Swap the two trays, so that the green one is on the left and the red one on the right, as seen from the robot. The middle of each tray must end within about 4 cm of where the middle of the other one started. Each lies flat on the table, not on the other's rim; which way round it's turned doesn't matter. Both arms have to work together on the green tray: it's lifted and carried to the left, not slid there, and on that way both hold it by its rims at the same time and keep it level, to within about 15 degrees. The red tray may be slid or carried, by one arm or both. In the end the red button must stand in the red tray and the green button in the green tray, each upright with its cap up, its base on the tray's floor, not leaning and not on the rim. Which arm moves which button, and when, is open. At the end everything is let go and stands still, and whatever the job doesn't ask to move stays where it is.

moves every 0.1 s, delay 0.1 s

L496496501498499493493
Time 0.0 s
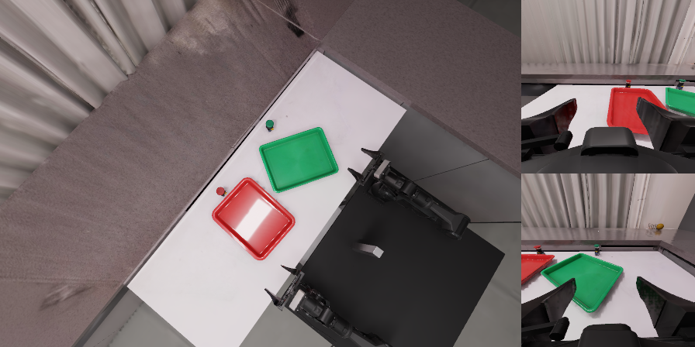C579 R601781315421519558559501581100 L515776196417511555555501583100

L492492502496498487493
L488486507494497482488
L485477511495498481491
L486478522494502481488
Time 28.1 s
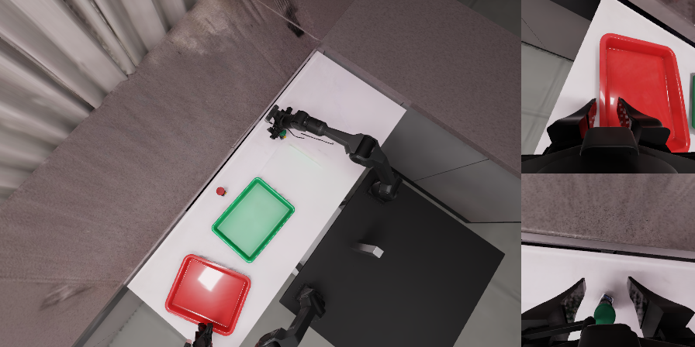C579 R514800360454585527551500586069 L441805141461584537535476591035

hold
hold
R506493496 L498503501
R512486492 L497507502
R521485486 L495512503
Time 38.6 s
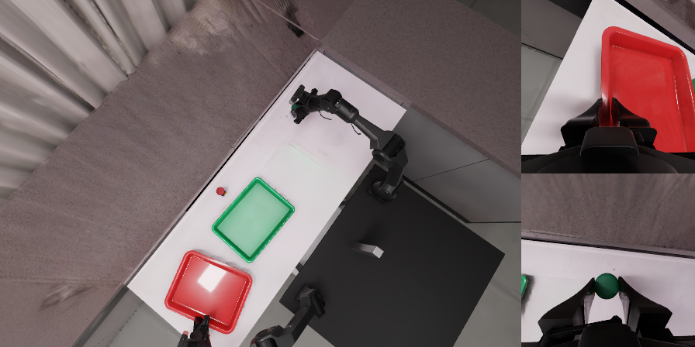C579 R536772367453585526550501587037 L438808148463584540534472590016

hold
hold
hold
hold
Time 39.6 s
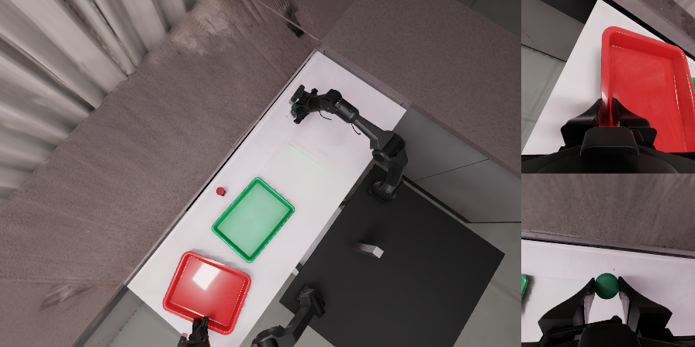C579 R536772367453585526550501587037 L437804148461583541534472590016

L516475519
L522488529
L524499534
L523505537
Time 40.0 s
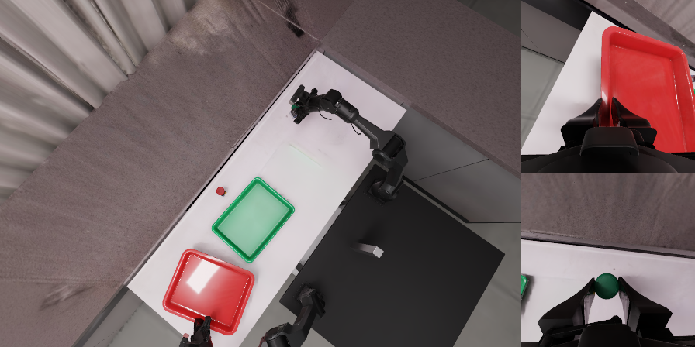C579 R536772367453585526550501587037 L443794155461583540534472590016

L522506537501500498490
L521506536
L521507536
L522508537
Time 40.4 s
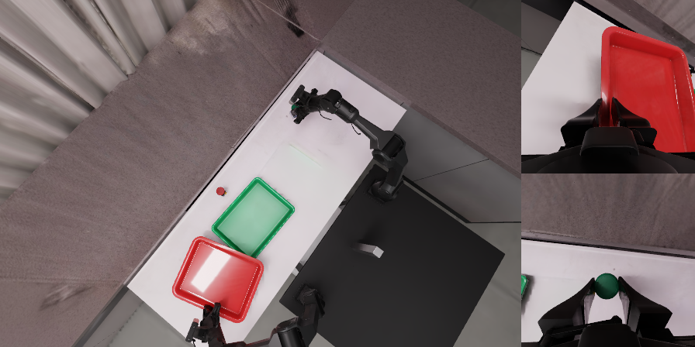C579 R536772367453585526550501587037 L450793165462583541535472589016

L521509536
L521509536
L521510536500500498490
L520511535
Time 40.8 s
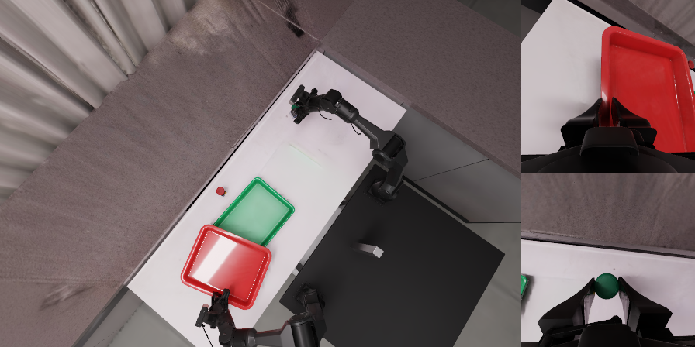C579 R536772367453585526550501587037 L459792179461582541536472589016

L520511536500501497490
L520511536
L519511535500501498490
L518512535500501498490
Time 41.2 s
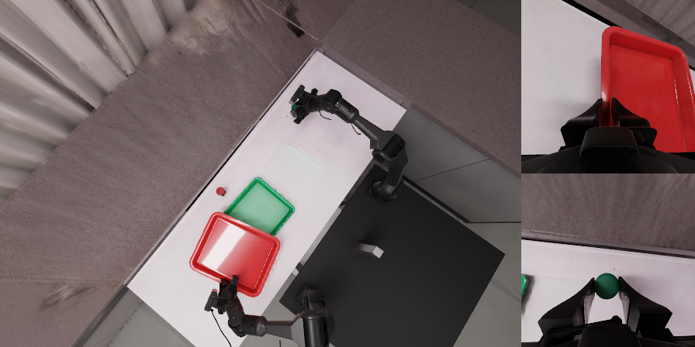C579 R536772367453585526550501587037 L466792190463582543539472588016

L518512536500502498490
L517512535499502497490
L517512535499502497490
L517512535498502497490
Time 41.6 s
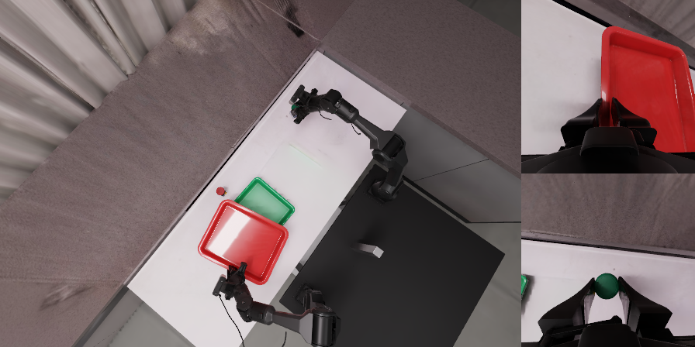C579 R536772367453585526550501587037 L473792203464581546542470586016

L517513534497503498490
L516513534497503499490
L516513534497503499490
L514513533497503499490
